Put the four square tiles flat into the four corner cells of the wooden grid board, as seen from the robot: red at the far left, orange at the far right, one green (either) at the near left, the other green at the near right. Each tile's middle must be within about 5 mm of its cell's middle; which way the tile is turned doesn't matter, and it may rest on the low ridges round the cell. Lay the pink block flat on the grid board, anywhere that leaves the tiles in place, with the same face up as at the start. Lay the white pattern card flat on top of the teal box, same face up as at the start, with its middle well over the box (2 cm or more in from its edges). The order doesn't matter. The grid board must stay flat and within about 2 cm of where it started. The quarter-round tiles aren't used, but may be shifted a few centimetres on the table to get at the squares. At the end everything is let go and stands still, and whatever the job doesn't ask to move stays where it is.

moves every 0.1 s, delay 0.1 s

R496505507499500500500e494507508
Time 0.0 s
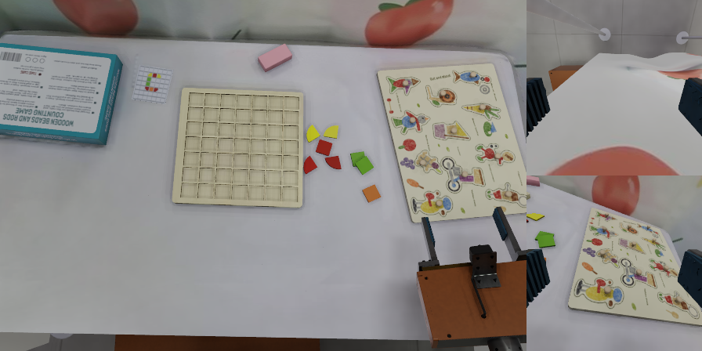C576 R575638268501539592595471511088e591616125 L357579232498600499500501600088e292516195

R480520524495500501500e475523530 L500498503
R461528544492499501500e458535555 L500498504
R443523556492497501500e450535571 L501498502
R437511554493494502500e453525569 L501498502
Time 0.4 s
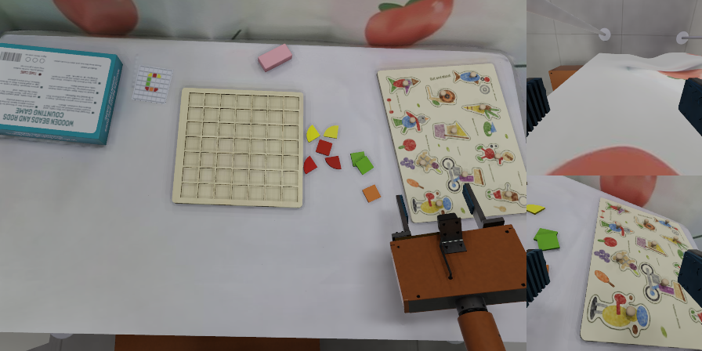C576 R565646281501547588595471514088e582624138 L357579232498600499500501600088e292516195

R451502537496494502500e468513548 L500498502
R477498516e486504520
R491500502
R494502499
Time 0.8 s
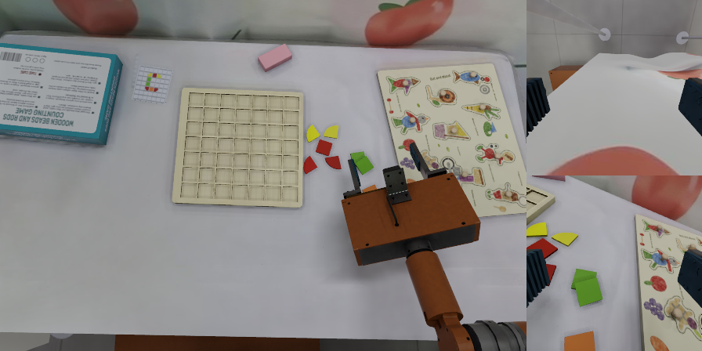C576 R551647294496551586594473520088e570630156 L357579232498600499500501600088e292516195

R495502499
R495502499
R494502499
R497501500
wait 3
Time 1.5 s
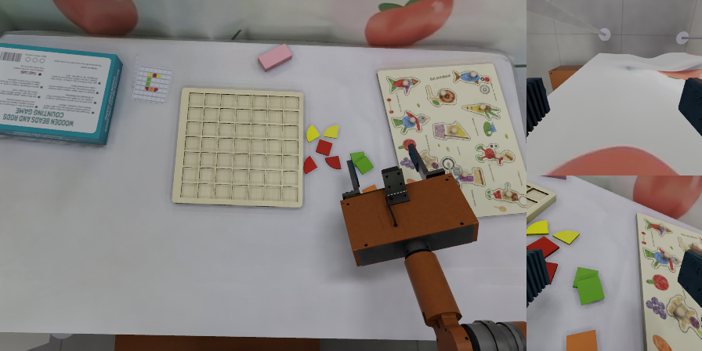C576 R550648294496551586594473521088e570630155 L357579232498600499500501600088e292516195

R497504501493497500460
R496508502487494499460
R497505505487494499460
R498504505487494499465
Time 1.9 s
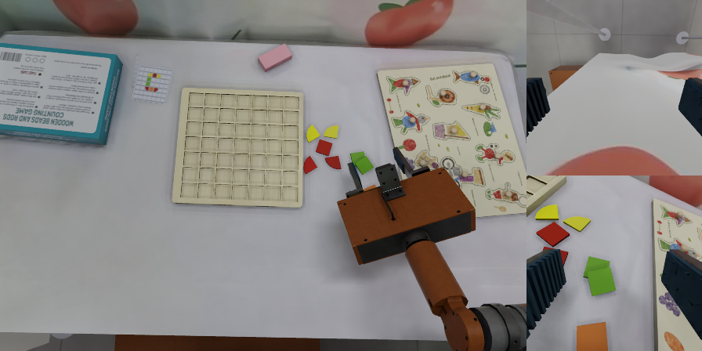C576 R548651293491563577592476530059e572631163 L357579232498600499500501600088e292516195

R499501505493496499478
R499501504494497500490
R498505502490495500500
R499503504492495499500
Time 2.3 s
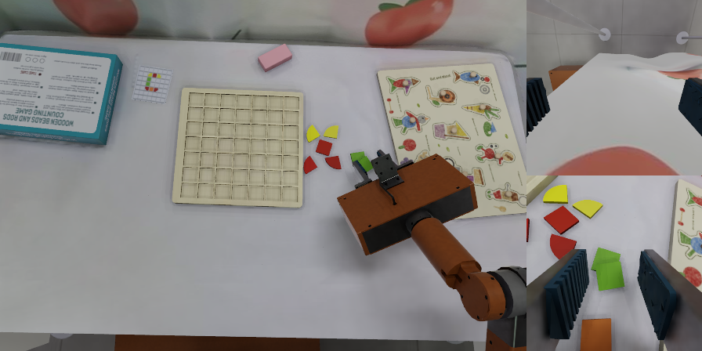C576 R547654294486574566590481540033e574631175 L357579232498600499500501600088e292516195

R499503503493496499500
R499503502492496500500
R499502503493497500500
R499502503494498499500
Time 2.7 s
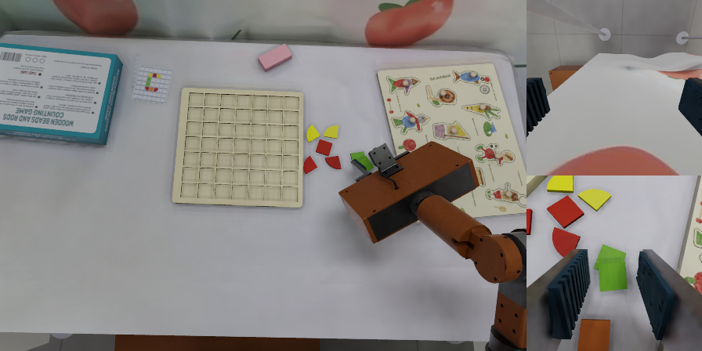C576 R547655295483581556587486547032e575630185 L357579232498600499500501600088e292516195

R499503502494497499500
R499503502494496500500
R499502501494497500500
R500502501494497500500
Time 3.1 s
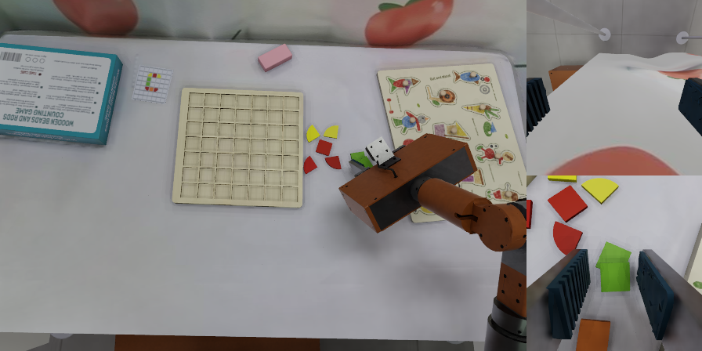C576 R546657295482587546585490552032e576628193 L357579232498600499500501600088e292516195

R500502502495498500500
R500502502
R500503501
R500503500
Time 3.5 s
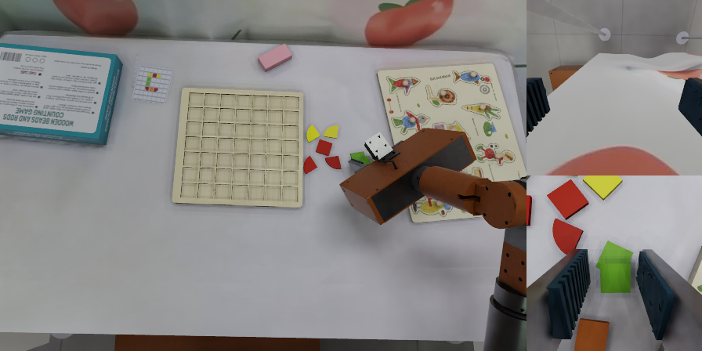C576 R546658296481589541583493555032e576627197 L357579232498600499500501600088e292516195

R500503500
R500504500
R500502500
hold
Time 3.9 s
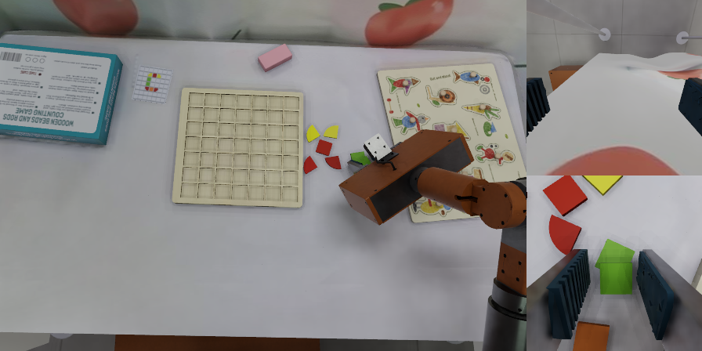C576 R546659296481589541583493555032e576627197 L357579232498600499500501600088e292516195

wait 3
R500497501495505498500
R500495502489510495500
R498493505488510495500
R497494505488510496500
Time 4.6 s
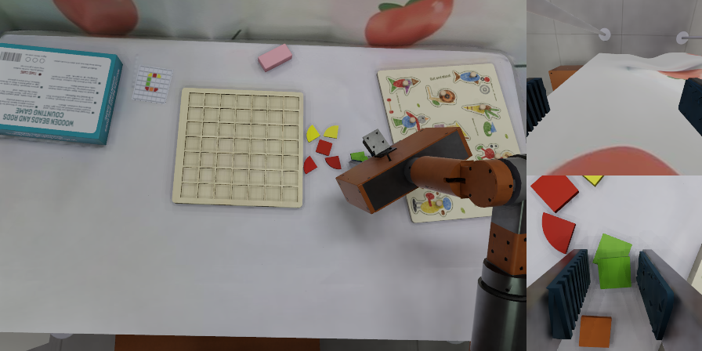C576 R547659295489594532588494547032e572625204 L357579232498600499500501600088e292516195

R498495505488511495500
R498495504487511495500
R498496504487511496500
R498496504488511495500
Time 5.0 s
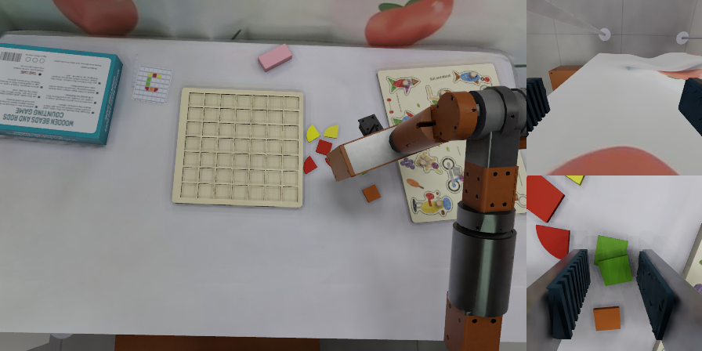C576 R546658296500599513594496533032e565618219 L357579232498600499500501600088e292516195

R498497503488511495500
R498498502488511496500
R499500502493506498500
R499502502
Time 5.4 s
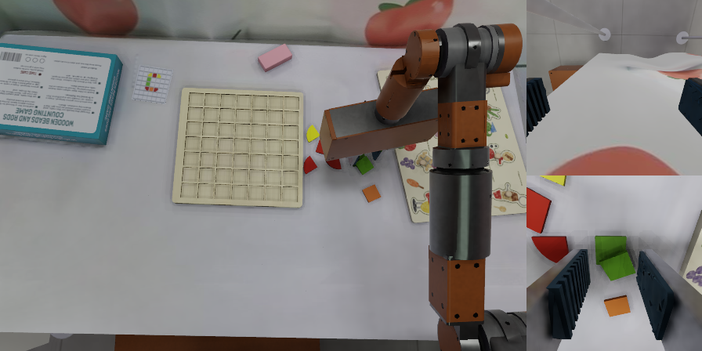C576 R546657297508600495598494519032e559611230 L357579232498600499500501600088e292516195

R500503500
R500503500
R500504500
R500504500
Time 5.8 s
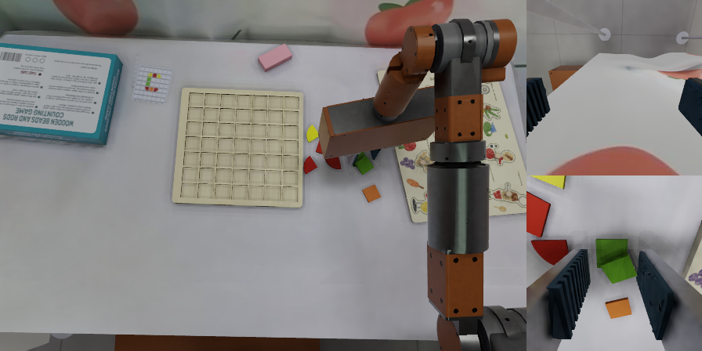C576 R546658297508599494598494518032e559610231 L357579232498600499500501600088e292516195

R500503500
R500503500
R500504500
R500502500
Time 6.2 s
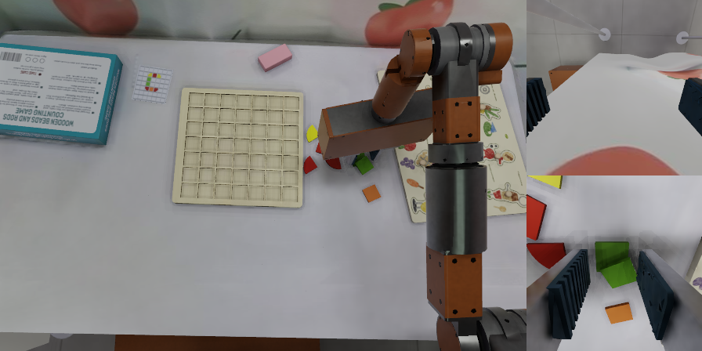C576 R546660297508600494598494518032e559610230 L357579232498600499500501600088e292516195

hold
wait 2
R501499498505494501500
R502497497509488503500
R503499496508488503500
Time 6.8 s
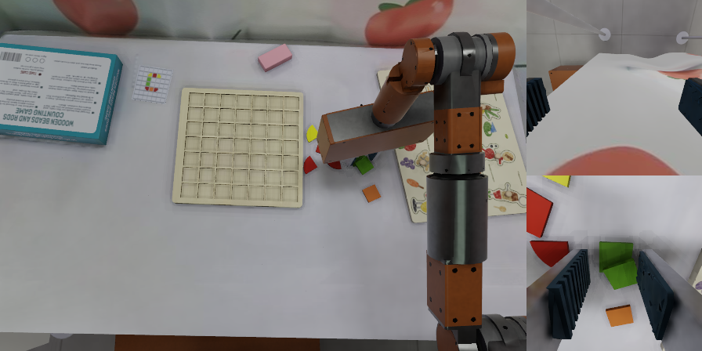C576 R545660297506600497597494522032e559612228 L357579232498600499500501600088e292516195

R503500497508489502500
R502499498506491502500
R502500497506490503500
R503500497509487503500
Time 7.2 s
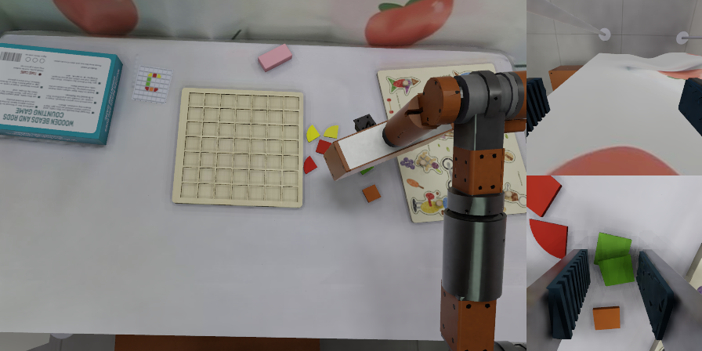C576 R546659296501599511592495539032e565618220 L357579232498600499500501600088e292516195

R503501497505492501500
R502501498505492502500
R501499499509487504500
R503502498505493501500
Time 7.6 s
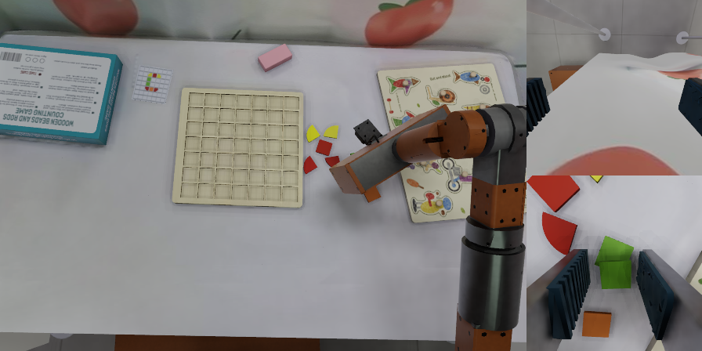C576 R546659296494597522584493554032e570621213 L357579232498600499500501600088e292516195

R502505498
R500503500
hold
hold
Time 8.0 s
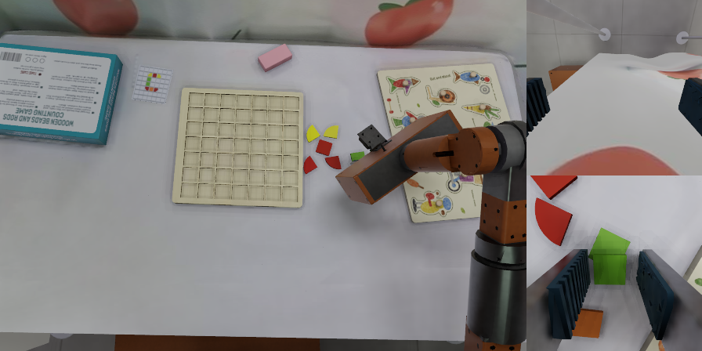C576 R548659295493597524582492557032e572623210 L357579232498600499500501600088e292516195

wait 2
R499502500
R498504500500501501500
R499506499
R500507499
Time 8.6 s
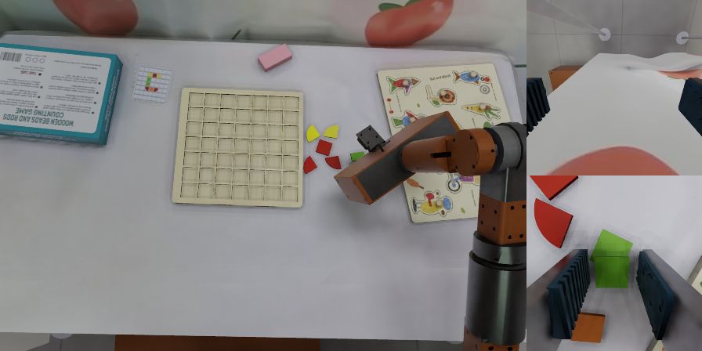C576 R547660295493597524582492556032e572623210 L357579232498600499500501600088e292516195

R500505500
R500503500
R500502500500500500487
R500501500500500500487
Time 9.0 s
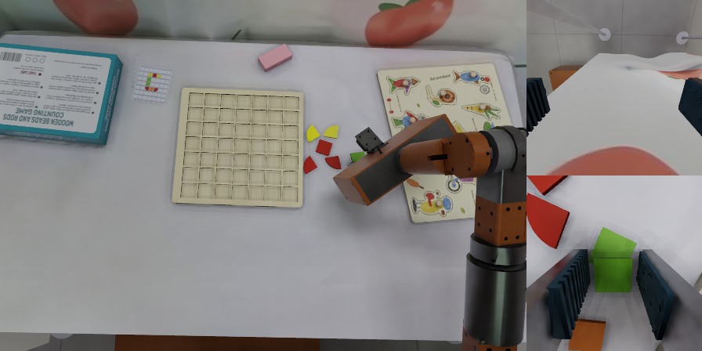C576 R547663295492597524583493556028e572623209 L357579232498600499500501600088e292516195

R500500499500500500494
hold
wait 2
R500495500500500500506
R500490500
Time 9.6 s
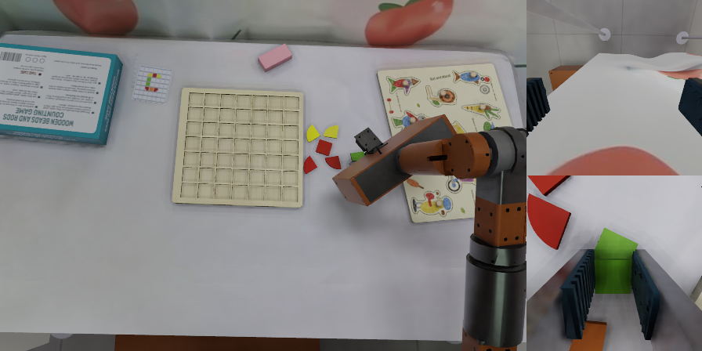C576 R547663295492597524583493556023e572623209 L357579232498600499500501600088e292516195

R500488500
R500486501
R500486500
R500486500
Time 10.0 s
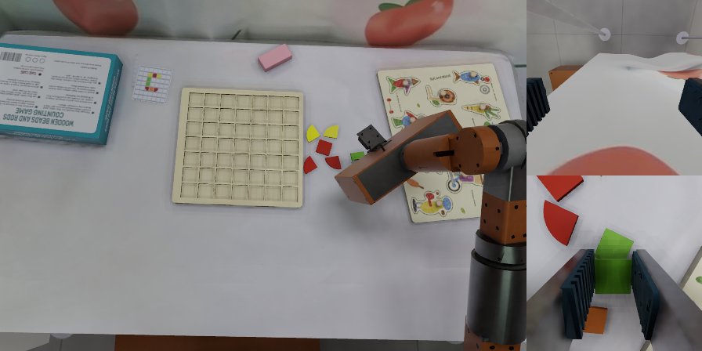C576 R547658295493597524582492556023e572622211 L357579232498600499500501600088e292516195

R500486501
R500486501
R500492501
R500497501
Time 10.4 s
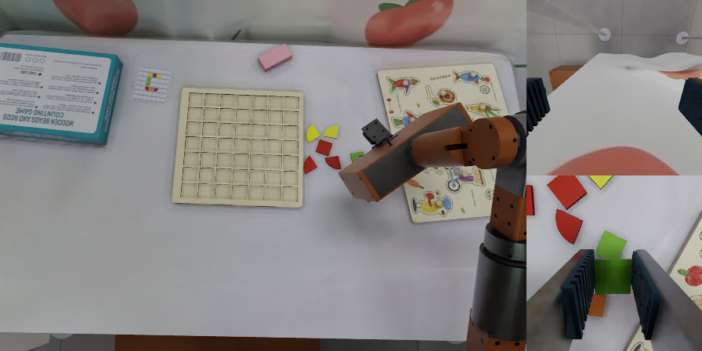C576 R547652295493597524582492556023e572621213 L357579232498600499500501600088e292516195

hold
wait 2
R478506494497499500500e485500502
R431516479489497499500e453498506
R399517465485495498500e430493508
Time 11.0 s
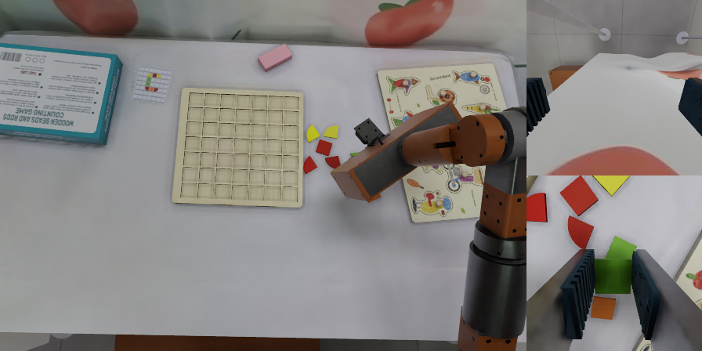C576 R540654293493598520582494556023e567621214 L357579232498600499500501600088e292516195

R418507470489495498500e442492504
R464500487496497499500e474495501
R492499498
hold
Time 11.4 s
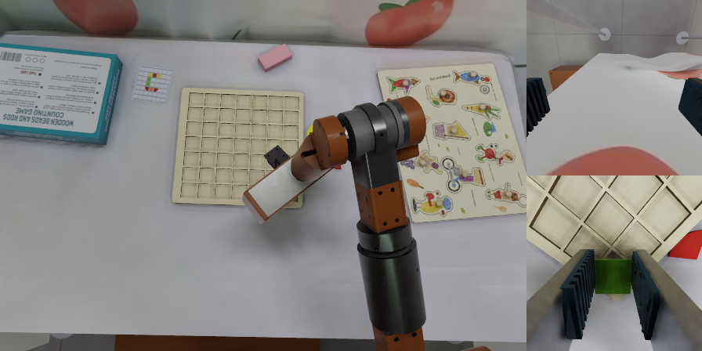C576 R513657283495600507579500561023e548619215 L357579232498600499500501600088e292516195

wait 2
R500501500
R501503499
R502504499
R502504499
R501503499
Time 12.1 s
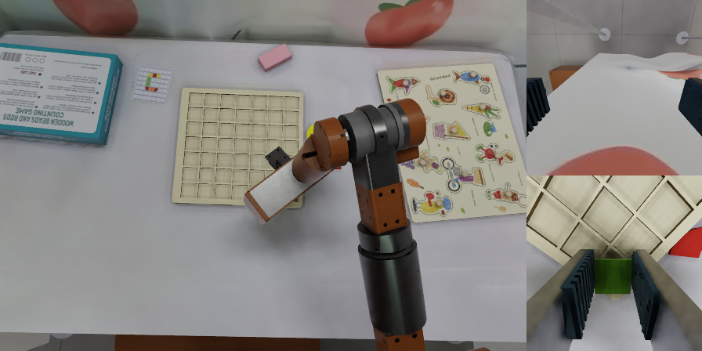C576 R513658283495600507579500561023e548619215 L357579232498600499500501600088e292516195

R500503499
R501503499
R501504499
R500503500
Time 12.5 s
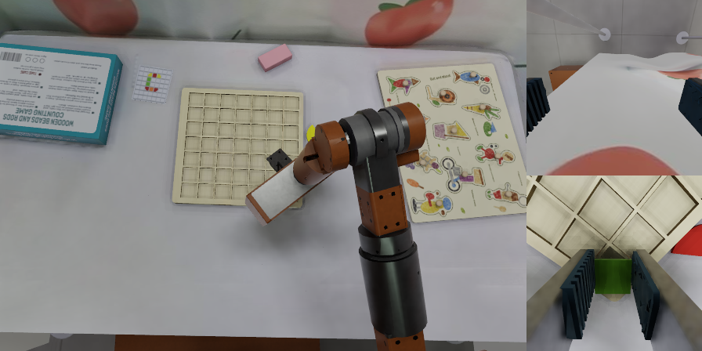C576 R514659282495600507579500561023e548620214 L357579232498600499500501600088e292516195

hold
hold
hold
R500502500
R499504501
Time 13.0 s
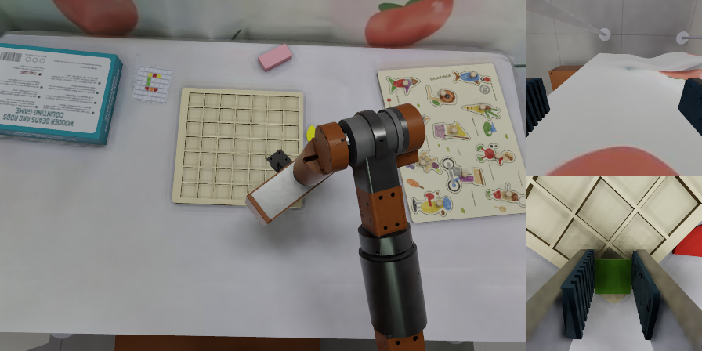C576 R514660282495600507579500561023e549620214 L357579232498600499500501600088e292516195

R499503500500500500515
R500501499500500500515
R500500500500500500508
hold
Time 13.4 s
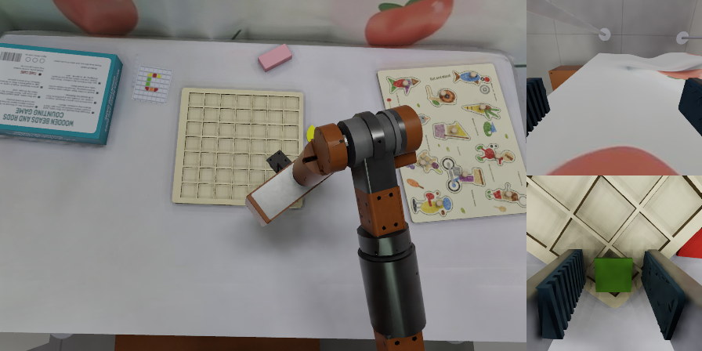C576 R514661282495600506579500561038e549620214 L357579232498600499500501600088e292516195

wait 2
R500495500
R500490500
R500487501
R500486501
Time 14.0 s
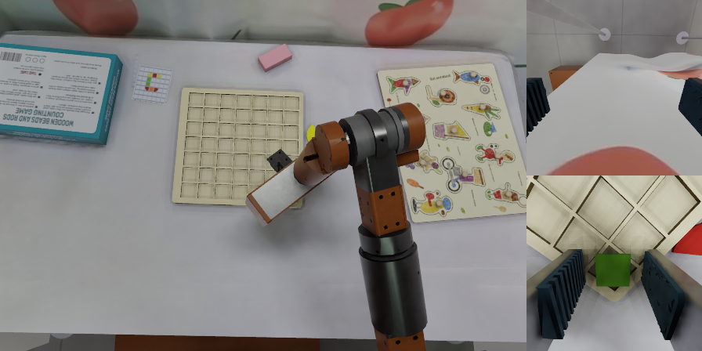C576 R514659282495600506579500561038e549619214 L357579232498600499500501600088e292516195

R500486501
R500490501
R500496501
hold
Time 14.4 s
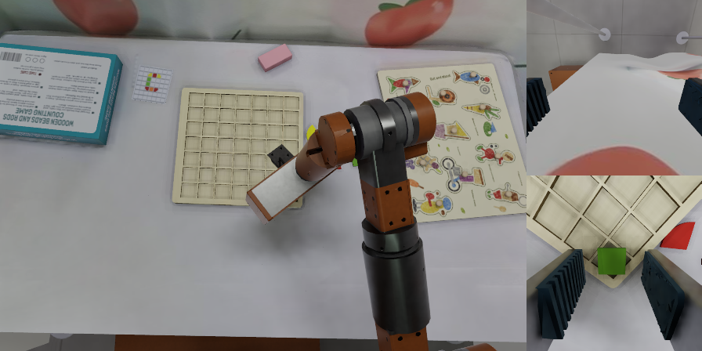C576 R514654282495600507579500561038e549619216 L357579232498600499500501600088e292516195

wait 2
R516504511503509502500e508504496
R555509534511529506500e527511486
R592509545516541507500e540515478
R583505532513533504500e534511481
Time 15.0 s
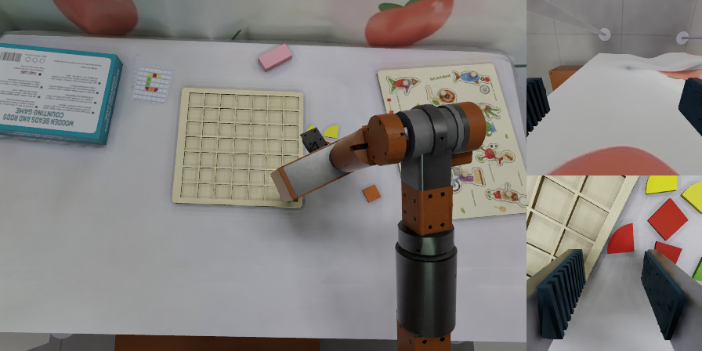C576 R524655290492598516590500544038e553620214 L357579232498600499500501600088e292516195

R538503510505514501500e515505491
R507501500
hold
hold
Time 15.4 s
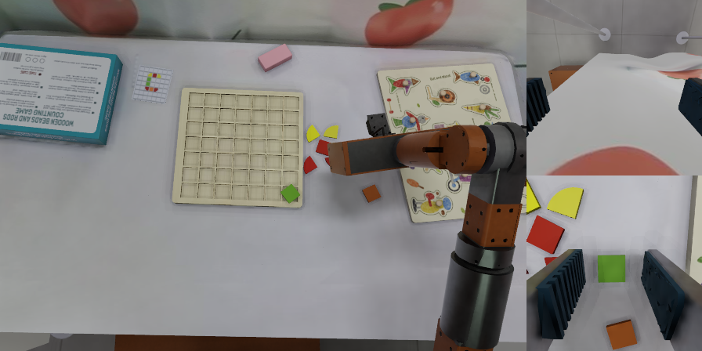C576 R546656299496596529599500515038e562623210 L357579232498600499500501600088e292516195

hold
R500502501500499500493
R499503501500499500493
R499503501
R499504501
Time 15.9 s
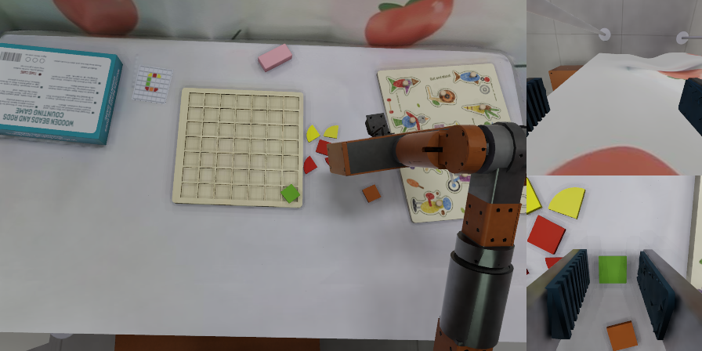C576 R546657299496596529599500516032e562623210 L357579232498600499500501600088e292516195

R500503500
R500503500
R500504500
R500504500
